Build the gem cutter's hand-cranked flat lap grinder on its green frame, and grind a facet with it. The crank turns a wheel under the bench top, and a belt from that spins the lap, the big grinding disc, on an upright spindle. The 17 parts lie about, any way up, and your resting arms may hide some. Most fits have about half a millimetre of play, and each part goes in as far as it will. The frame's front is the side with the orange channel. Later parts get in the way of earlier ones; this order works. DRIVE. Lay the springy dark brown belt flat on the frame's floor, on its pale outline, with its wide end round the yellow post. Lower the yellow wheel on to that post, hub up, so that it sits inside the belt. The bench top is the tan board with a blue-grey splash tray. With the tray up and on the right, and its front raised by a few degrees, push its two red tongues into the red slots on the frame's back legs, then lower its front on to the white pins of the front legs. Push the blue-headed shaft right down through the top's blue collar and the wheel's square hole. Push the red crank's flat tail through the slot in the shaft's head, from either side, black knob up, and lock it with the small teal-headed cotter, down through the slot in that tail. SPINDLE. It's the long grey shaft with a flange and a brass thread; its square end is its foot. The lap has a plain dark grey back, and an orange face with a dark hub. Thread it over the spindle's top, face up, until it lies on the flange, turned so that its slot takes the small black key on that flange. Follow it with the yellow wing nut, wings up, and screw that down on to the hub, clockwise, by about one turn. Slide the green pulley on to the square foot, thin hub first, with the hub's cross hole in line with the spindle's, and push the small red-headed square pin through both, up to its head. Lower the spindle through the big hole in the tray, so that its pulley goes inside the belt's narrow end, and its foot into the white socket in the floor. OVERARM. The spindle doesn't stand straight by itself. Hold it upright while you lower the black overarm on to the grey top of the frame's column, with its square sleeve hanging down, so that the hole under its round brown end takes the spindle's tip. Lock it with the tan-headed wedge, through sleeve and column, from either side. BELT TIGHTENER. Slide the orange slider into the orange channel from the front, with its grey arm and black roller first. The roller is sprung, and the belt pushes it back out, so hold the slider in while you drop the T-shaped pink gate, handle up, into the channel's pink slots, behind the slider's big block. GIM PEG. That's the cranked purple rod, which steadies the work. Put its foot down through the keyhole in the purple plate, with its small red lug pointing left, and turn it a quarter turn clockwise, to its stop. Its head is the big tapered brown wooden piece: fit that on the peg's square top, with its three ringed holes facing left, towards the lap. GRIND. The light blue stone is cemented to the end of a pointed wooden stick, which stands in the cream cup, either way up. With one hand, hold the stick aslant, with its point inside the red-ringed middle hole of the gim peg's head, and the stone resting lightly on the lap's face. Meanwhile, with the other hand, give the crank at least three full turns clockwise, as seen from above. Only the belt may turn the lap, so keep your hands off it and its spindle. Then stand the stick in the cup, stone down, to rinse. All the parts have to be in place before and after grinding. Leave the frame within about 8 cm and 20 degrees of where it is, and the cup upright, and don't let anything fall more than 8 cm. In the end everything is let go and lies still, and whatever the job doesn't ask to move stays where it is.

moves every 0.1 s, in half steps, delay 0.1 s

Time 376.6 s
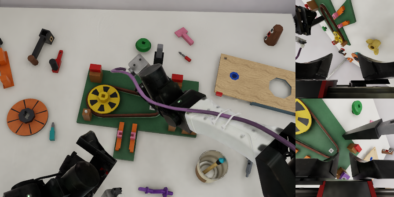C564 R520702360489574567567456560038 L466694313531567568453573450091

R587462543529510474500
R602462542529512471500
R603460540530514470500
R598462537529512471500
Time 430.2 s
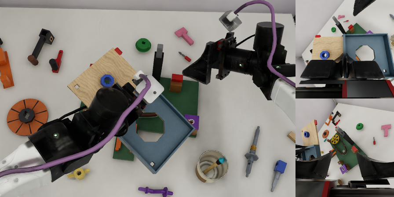C564 R537676366419542541558548566089 L496667331544549575573530438008

R544562553496524499500 L488528526486470488494
R528544541497518501500 L487538530486462486494
R513518528502512501500 L483544537482456483494
R504504522504508501500 L483554547483446479494
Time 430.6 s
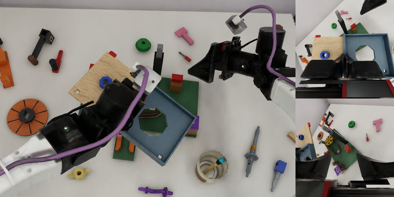C564 R542684371423544546564549559089 L496673336536552578583520448008

R504506519503508499500 L478564550481442478494
R503508517501506498500 L475568548484440477494
R503508514 L476560544486444478494
R502510508 L477544538489452481494
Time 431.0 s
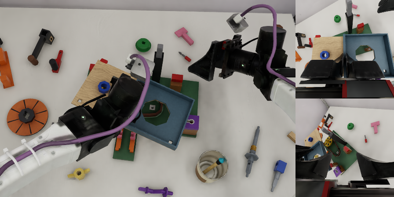C564 R543683372424543549565548559089 L496682342523556579593511465008

R501508506 L480534530494462484494
L481528521498470489494
L482526517498476492494
R497496501 L481530514498480496494
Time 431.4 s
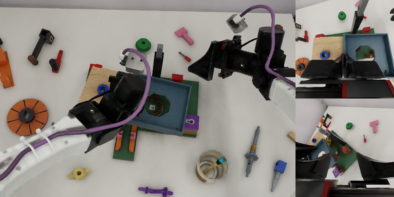C564 R543685373425544549566548558089 L497687346516557581598502480008

R497496501 L479532510497484498494
L477534509497484501494
L477534506496486502494
L475538505496486502494
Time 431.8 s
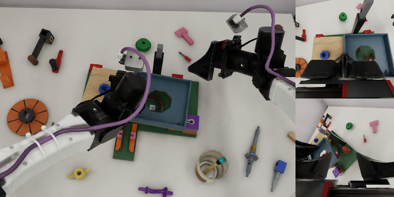C564 R543685373425544549566548558089 L497688348515556582599499483008

L473538501495486504494
L472534498494488506494
L473532494494488506494
L471530493494490506494
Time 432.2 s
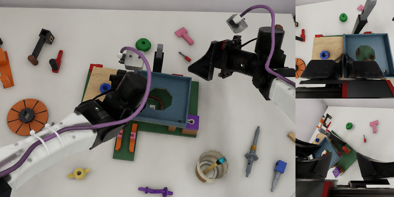C564 R543685373425544549566548558089 L498690350514555582599498485008

L471530493494490506494
L471528493493490507494
L472528491493492507493
L478524490493494507494
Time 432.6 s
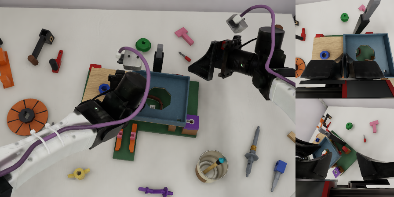C564 R543685373425544549566548558089 L496691350511555583599498488008

L485522490494498506494
L491514492495500504494
L496508492
L498502496
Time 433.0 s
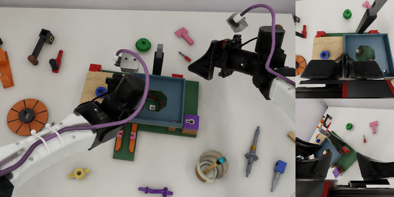C564 R543684373425544550566548558089 L494693349509557582599500489008

hold
hold
hold
hold
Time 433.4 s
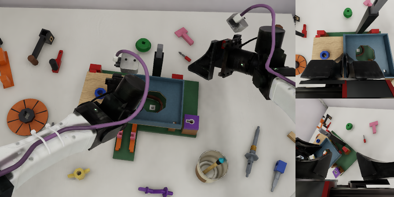C564 R543684373425544549566548558089 L494693349509558581599500489008

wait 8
L502508504
L501514506
L501516506
L504518508
L509520511
L511520512
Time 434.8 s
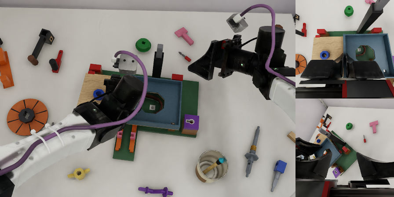C564 R543684373425544549566548558089 L493695349508559581599501490008

L509524511
L508524513
L508520513
L509514511
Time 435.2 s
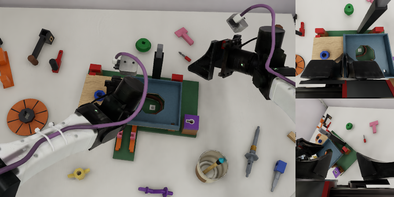C564 R543684373425544549566548558089 L493698350508559580599500490008

L509510508
L509506508
L509506508
L509506508
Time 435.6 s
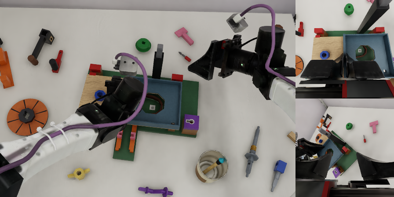C564 R543684373425544549566548558089 L493698350508559581599500490008

L507506507
L507506504
L505502503
hold
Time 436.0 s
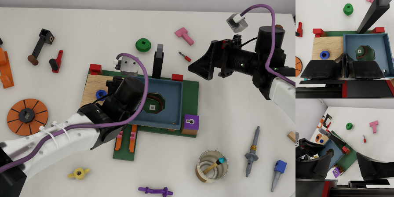C564 R543684373425544549566548558089 L494699351509558581599500489008

hold
hold
hold
hold
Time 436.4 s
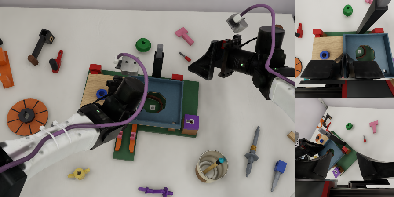C564 R543684373425544549566548558089 L494699351509557581599500489008

L501502503
L501502506501498498494
L502502508
L502500511501496496494
L501498510
L500498507
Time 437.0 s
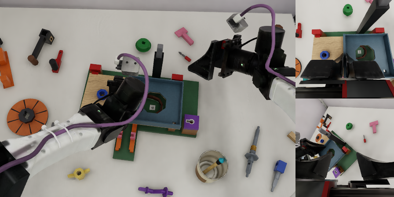C564 R543684373425544549566548558089 L494700352509557581599500489008

L500498507
L501496506
L499496504
L499496504
L499498504
L499498504
L501496503
L501496503
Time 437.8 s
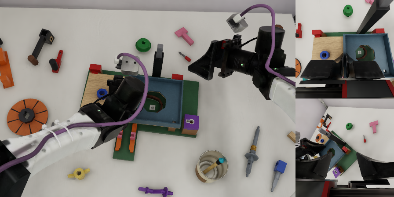C564 R543684373425544549566548558089 L494700352509557582599500489008

hold
hold
hold
hold
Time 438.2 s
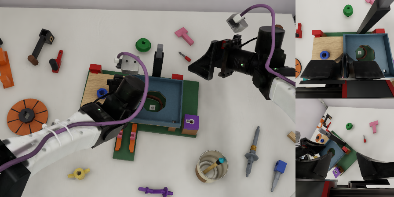C564 R543684373425544549566548558089 L494700352509558581599500489008

L502498504500500500494
L500500507499500502494
L501500513
L503502517
L503502514
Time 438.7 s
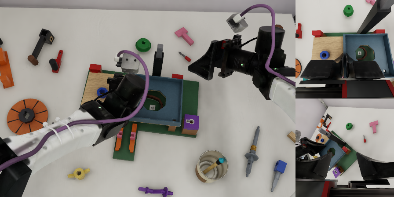C564 R543684373425544549566548558089 L494700353508558581600500490008

L502502508
L500500500500500500493
hold
hold
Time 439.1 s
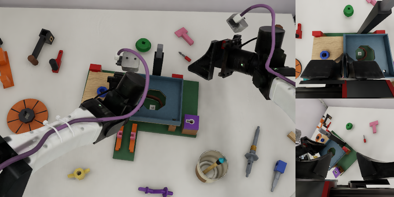C564 R543684373425544549566548558089 L494700354508559580600500490008

hold
L502502501503500499493
L506504502507502500493
L504508501513502499493
L504512498517502499493
L504514498520502499493
L500500500500500500493
L500500500500500500493
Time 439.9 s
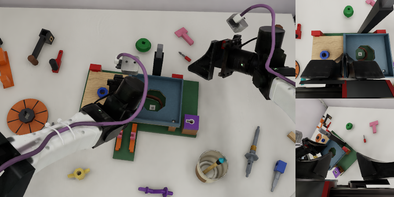C564 R543684373425544549566548558089 L494702354509555583599499490008

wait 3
L501504498504500501493
L501508498507500500493
L501508498507500500493
L501508498507500500493
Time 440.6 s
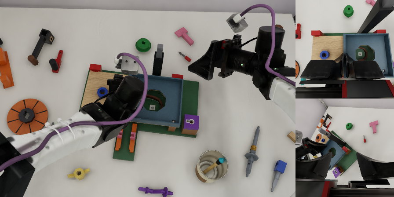C564 R543684373425544549566548558089 L494702354509556582599499490008

L501506498506500502493
L501506498
L501504498
L501504498
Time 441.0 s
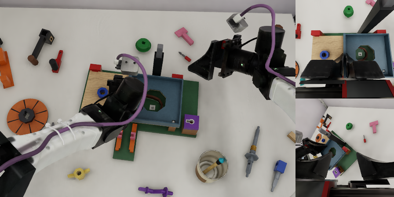C564 R543684373425544549566548558089 L494702354509555583600499490008

L501504498
L499504497
hold
L501504498503500502524
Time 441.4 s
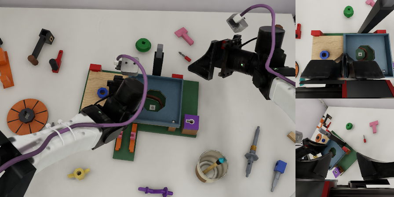C564 R543684373425544549566548558089 L494702354509555583600499490008

L501504498503500502524
L499504497503502502521
L492514490497504508500
L488520485494504513500
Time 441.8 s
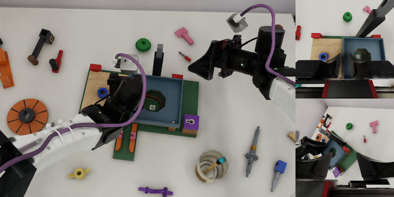C564 R543684373425544549566548558089 L496700355510551586600494492031

L490518486494504513500
L491514489495504511500
L489512488493502510500
L490510486494502508500
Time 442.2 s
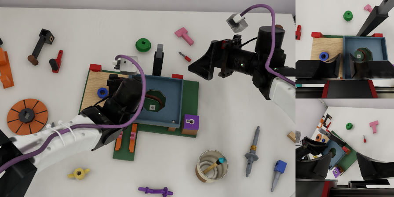C564 R543684373425544549566548558089 L495701355509551585600496491031

L493504488496502507500
L496500492
L497498493
L497498493
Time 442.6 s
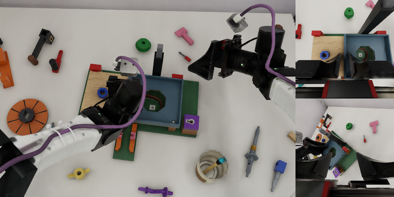C564 R543684373425544549566548558089 L494702354508553584600499491031

L499498494
L499498494
L498498496
L498498496
L498498496
L498498496
L499498497
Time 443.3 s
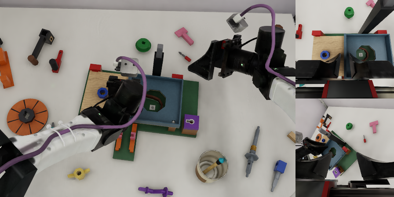C564 R543684373425544549566548558089 L494702354508553584600500491031

hold
hold
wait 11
R528508497491510496500 L501486481
R558518493481522489500 L497472462
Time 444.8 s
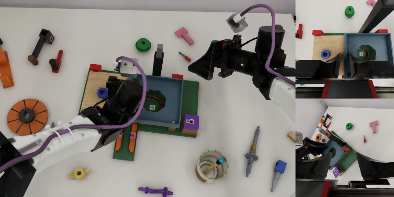C564 R543684373425544549566548558089 L494702353508554584600500491031

R578530487471530486500 L470458466496496488540
R593536483469534482500 L443448481494490477540
R578526485475530483500 L437456501493488474540
R573524477473528482500 L427476516489488466523
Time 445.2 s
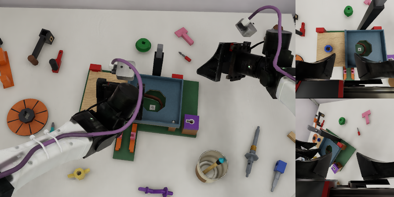C564 R552690371432553551574552544089 L490696348510555583599497490071

R575522471474528481500 L427498516485490461518
R569516472479524481500 L440512511484494466508
R577518465477526480500 L438508509488494461500
R579516457476526479500 L443500510492498454500
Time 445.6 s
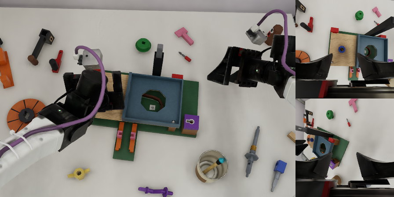C564 R562697368443566549582552525089 L476693351510559580598482501091

R568510459480522479500 L454500508496500456500
R571512451476522479500 L447494511501498452500
R574514443474522478500 L451486513504498450500
R565512445476518479500 L463484509507500454500
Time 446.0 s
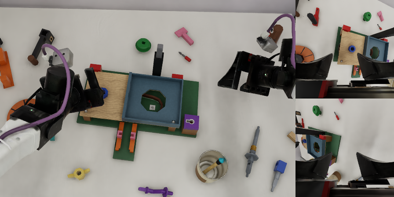C564 R571701362452575546587549510089 L465696350517562576594465507091

R570512438474520478460 L454478508511500452500
R570512431471520478460 L453476502513502448500
R562508436474518481465 L458478501514502454500
R564508425471518478493 L451474494517502453500
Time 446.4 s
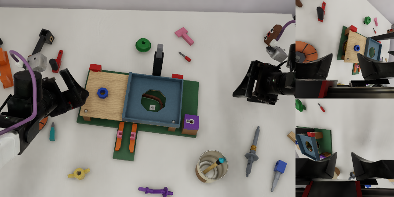C564 R580704355462584539590543495050 L453697348524559577584448513091

R566510416468516479500 L456466487521504451500
R556508420470514480500 L462466484520506456500
R558506409467514481500 L477464494519506467500
R558506402463514480500 L507464504519510479500
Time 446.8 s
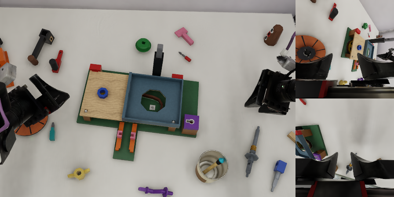C564 R588706347470590531592536483047 L443696345530552580573434516091

R552504405465512481500 L519470508518512488500
R550504396462512482500 L514478507516508491500
R549502391459512482500 L509480508513506494500
R544498395463510483500 L508482510512506493500
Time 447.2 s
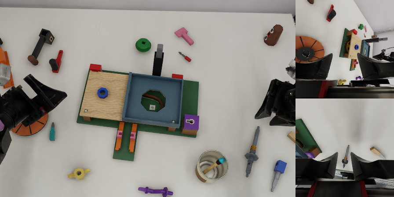C564 R594707338476595520592529473047 L445695345534549580571431512091

R542496386461510483500 L505482511511504495500
R536494385460508485500 L503486509509502497500
R533494382458508487500 L501494506
R522496402463504490500
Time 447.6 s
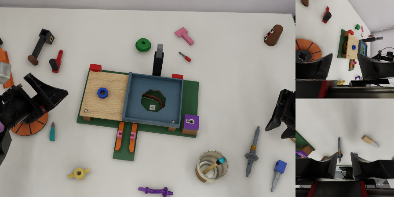C564 R601706327483598507591518463047 L446692346538544582569428507091

R516498407467502492500
R512498414469500492500 L497504501
R511500416471502493500 L498506499
R510498420473502494500 L498506499
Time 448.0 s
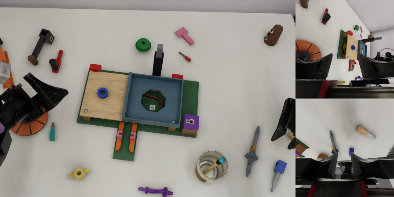C564 R603707320485599497591513460047 L446692346538543582569428506091

R508496426476500493500 L498506499
R507494432477500494500 L498506499
R506494434480500494500 L498506499
R504494436479500496500 L498506499
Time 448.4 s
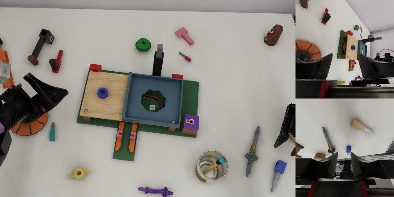C564 R605707316486599493590510458047 L446692346538543582569428506091

R504494436479500496500 L498506499
R503494442482498495500 L498504499
R502494446483498496500 L498504499
R500494450483498496500 L498504499
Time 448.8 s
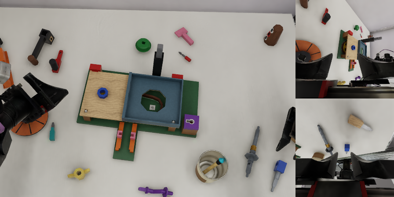C564 R605707314487599490590507457047 L446692346538543582569428506091

R499492454485498497500 L498504499
R498492456486498496500 L498504499
R498494456488498497500 L498504499
R499494461488498497500 L498504499
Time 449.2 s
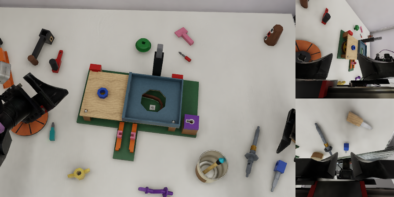C564 R605707311488598487590505457047 L446692346538543582569428506091

R501494474491498499500
R501498488
R501500496
hold
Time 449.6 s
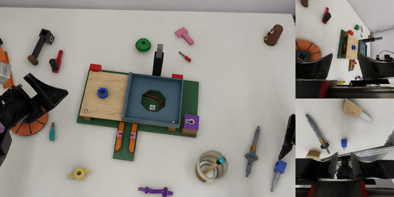C564 R605706307489598483590503457047 L446692346537544582569428507091

hold
R499502504
R499502504
R499502504
R499502504
R499502504
R499502504
R499502504
R499502504
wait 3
R497522501
R494538498503498499500
R493544496
R493546496
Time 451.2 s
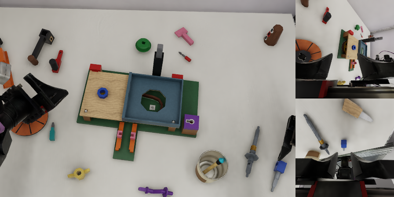C564 R605709306489598482590503458047 L446692346537544582569428507091

R499540502
R499538504
R499530502
R497526501
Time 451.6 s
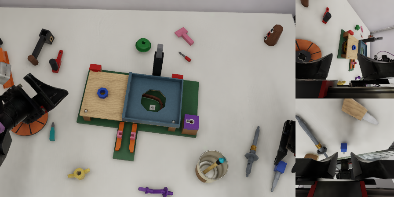C564 R605713306489598483590503458047 L446692346537544582569428507091

R498524499
R497526498
R496528495
R497524498
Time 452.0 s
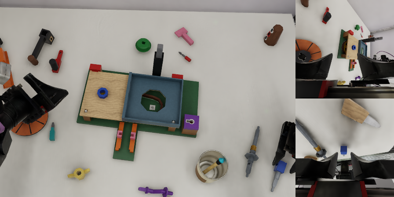C564 R605716306489598484590503458047 L446692346537544582569428507091

R497518498
R497512501
R497510498
R496508495
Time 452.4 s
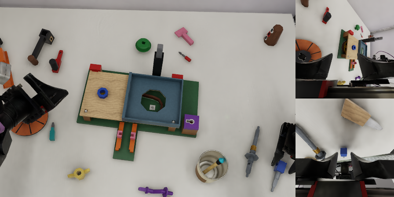C564 R605717306489598484590503458047 L446692346537544582569428507091

R496508495
R496506495
R498504499
hold
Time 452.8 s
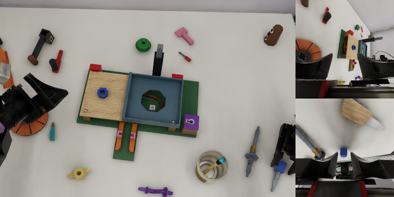C564 R605718306489598484590503458047 L446692346537544582569428507091

hold
hold
hold
R498500499500500500460
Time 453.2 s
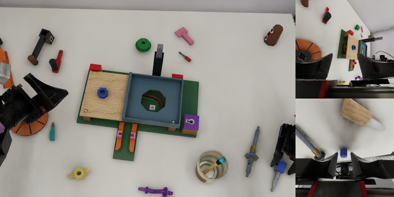C564 R605718306489598484590503458047 L446692346537544582569428507091

R498500499500500500460
R498500499500500500464
R500500500500500500479
R500500500500500500479
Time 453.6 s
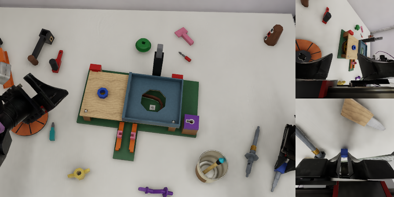C564 R605718306489598484590503458022 L446692346537544582569428507091

R500500500500500500479
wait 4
R501470513501496496490
R502442526501494491490
R502410559506486480490
R502386590513480470490
R496378603518478462490
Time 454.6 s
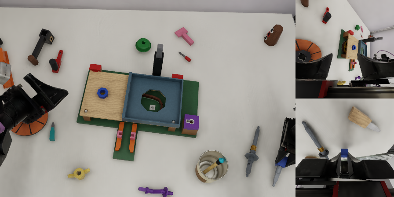C564 R604711314495599487594500465022 L446692346537544582569428507091

R487378602519480457490
R476386594519484457490
R469390593522486457490
R458400592525488459490
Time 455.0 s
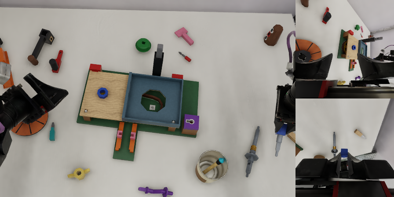C564 R600696330511599499597489478022 L446692346537544582569428507091

R453404591528488461490
R451416580529492467490
R455424571530496470490
R462432561529498474490
